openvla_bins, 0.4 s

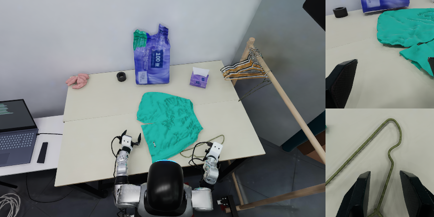R 292 237 1054, 37 -24 90, 88 41 -25, 34. L -176 146 1097, 23 -73 64, 97 22 -10, 82. Camera 1058, 0 -53 -85

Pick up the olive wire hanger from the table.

129 130 131 128 128 128 105 128 128 128 128 128 128 255
